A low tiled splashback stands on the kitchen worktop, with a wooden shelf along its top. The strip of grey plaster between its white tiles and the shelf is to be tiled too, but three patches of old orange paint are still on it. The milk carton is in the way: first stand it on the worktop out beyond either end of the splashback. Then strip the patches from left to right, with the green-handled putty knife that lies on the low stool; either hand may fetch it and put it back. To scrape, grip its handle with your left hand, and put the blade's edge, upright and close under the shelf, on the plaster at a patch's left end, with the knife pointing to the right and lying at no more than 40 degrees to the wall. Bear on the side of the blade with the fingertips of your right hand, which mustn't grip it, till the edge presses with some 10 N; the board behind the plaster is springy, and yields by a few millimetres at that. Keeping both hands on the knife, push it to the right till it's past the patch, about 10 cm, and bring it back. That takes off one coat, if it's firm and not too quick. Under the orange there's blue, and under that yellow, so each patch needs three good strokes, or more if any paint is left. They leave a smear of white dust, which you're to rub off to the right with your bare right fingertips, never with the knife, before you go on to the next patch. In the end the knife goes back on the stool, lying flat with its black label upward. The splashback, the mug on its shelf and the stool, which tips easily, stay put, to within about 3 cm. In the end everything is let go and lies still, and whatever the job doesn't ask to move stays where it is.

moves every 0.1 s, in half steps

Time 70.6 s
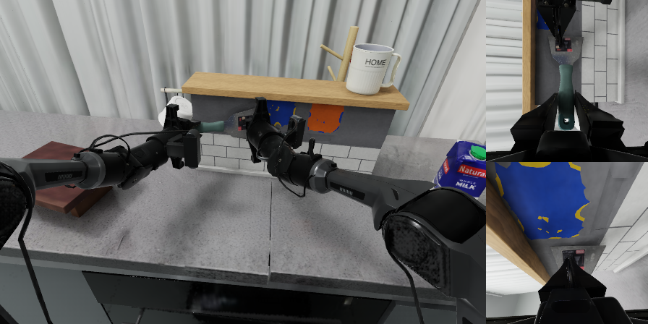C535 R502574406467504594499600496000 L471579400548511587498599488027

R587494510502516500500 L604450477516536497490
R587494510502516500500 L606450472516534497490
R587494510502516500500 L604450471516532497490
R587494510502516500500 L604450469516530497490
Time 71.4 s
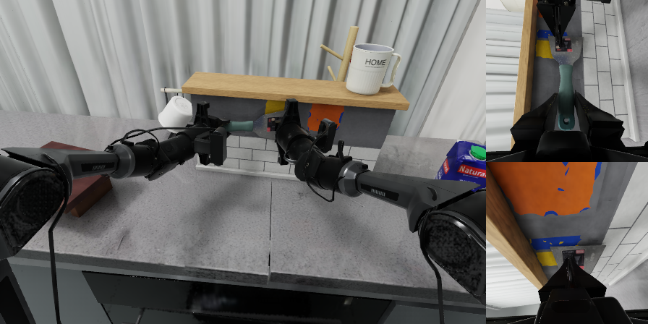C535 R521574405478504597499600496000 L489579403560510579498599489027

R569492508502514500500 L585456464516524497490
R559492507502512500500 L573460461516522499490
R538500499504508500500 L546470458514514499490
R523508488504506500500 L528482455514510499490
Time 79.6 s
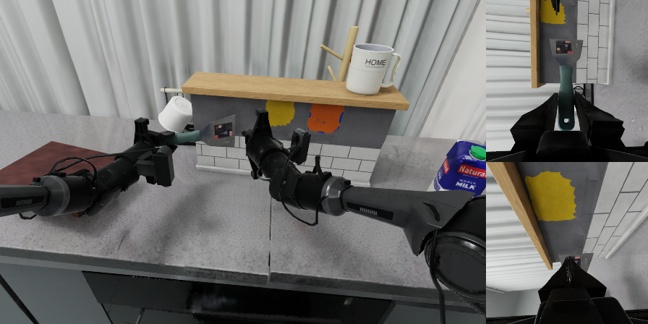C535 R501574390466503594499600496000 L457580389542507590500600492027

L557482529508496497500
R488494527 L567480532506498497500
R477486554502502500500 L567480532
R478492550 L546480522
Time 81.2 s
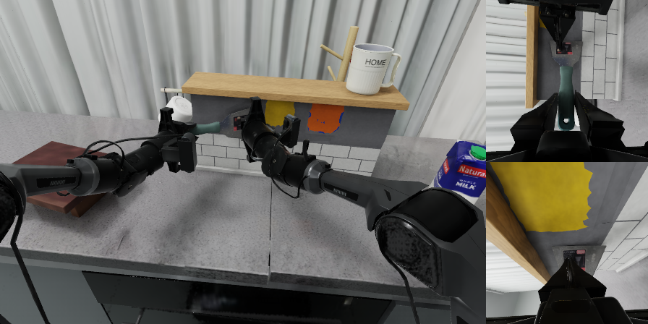C535 R498574406466502594500600498000 L468579397548509587501599490027

R517504507 L535462465514540497500
R519504506 L535464469512532497500
R519504506 L534464473510522497500
R517506509 L532464477510516497500
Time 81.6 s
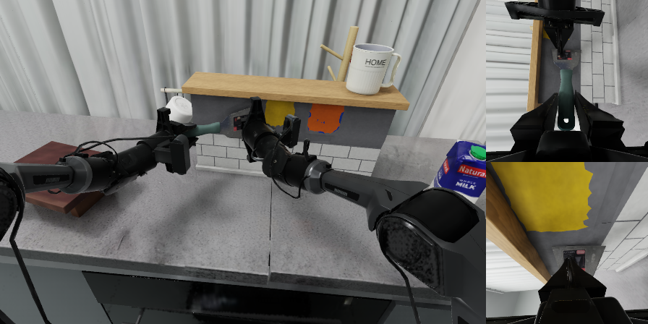C535 R498574406466502594500600498000 L468578395556508583500600491027

R517504509 L530464479510514497500
R515504507 L530462479512512497500
R513504507 L530464479512512497500
R513504507 L528464481510512497500
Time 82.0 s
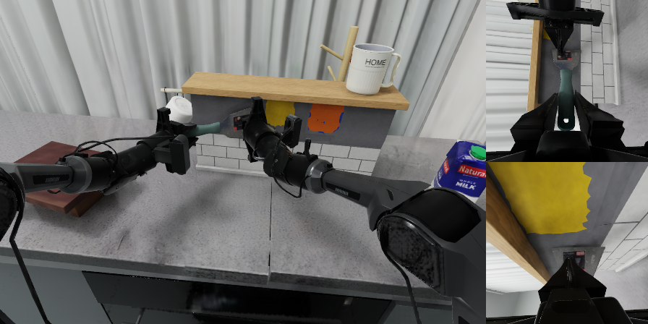C535 R499574407466502594499600497000 L468578395556508582500600491027

R510504505 L528466481510512497500
R510504505 L525468484510510497500
R509506505 L523472486508508497500
R507506505 L521474488508508495500
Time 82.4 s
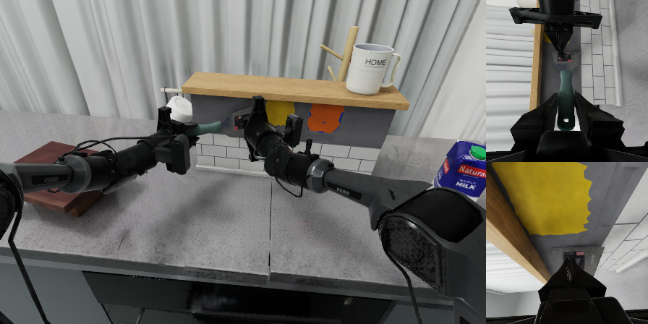C535 R500573407466502594499600498000 L469577394558507581499600492027

R507508505 L519476488508506495500
R505508506 L519476488508506495500
R505508506 L519476488506506495500
R505508506 L519476490506506495500
R507508505 L519476490506506495500
R505508506 L517476490506506495500
R505508506 L519476490506506495500
R505508506 L519476490506506495500
R505508506 L517476490506506495500
R505508506 L517476490506506495500
R506504501500500498490 L519468490506500495490
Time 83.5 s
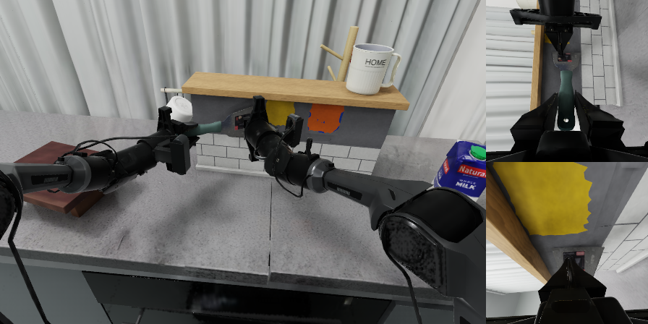C535 R500573407466502594499600498000 L469577394558507581499600492027

R506502499 L519458490506494495490
R511502509 L523462492506496495490
R510506519 L522470498505498493490
R526508516498504500500 L538472501505508491490
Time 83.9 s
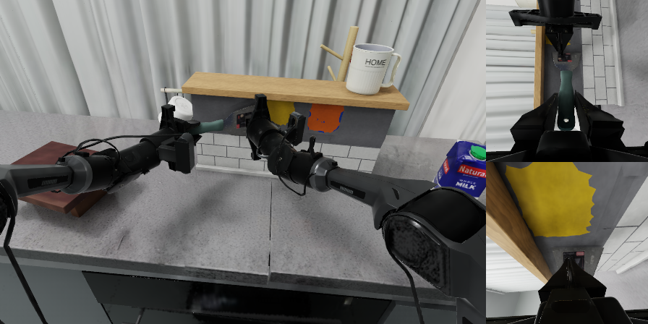C535 R501572407466502594499600498000 L471576393555508583497600493027

R543510510498508500500 L558468501505516491490
R559510507498512502500 L572470502505522491490
R565512506498512502500 L580474499503526492490
R563520506496512500500 L580482495503526494490
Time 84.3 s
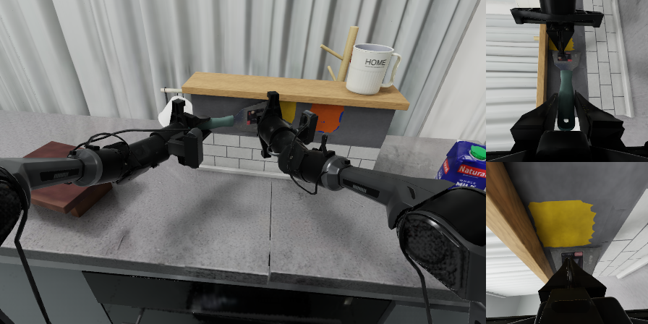C535 R509570406470501595498600499000 L477573396561506579497600494027

R561522505496512500500 L578486491501524494490
R559522505496512498500 L577486489501522494490
R559522505498512500500 L579488489501522494490
R559522505498512500500 L579488489501520494490
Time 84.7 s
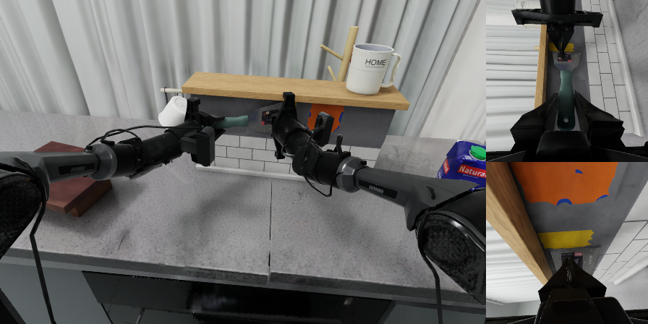C535 R519570405476501597498600498000 L486573397567506574497600495027

R559522505498512500500 L577488489501518494490
R555522505496510500500 L575488487501518494490
R551522505496510500500 L571488488499516494490
R539522505498508500500 L559492485499514494490
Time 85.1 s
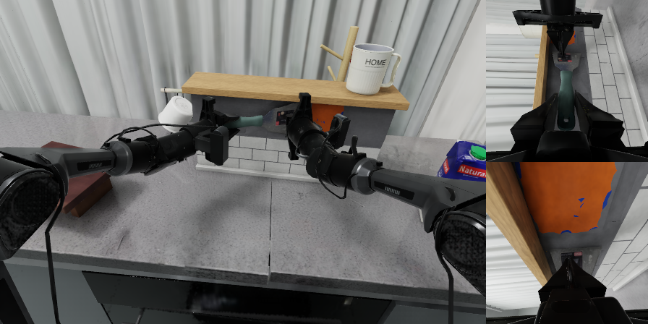C535 R527570404481501598498600498000 L494573397571505570498600495027

R533524505498508498500 L551498483500510496490
R507536483496504498500 L520514476500498496490
R483548463496500498500 L493528470500486496490
R475548466 L486528475500486498490
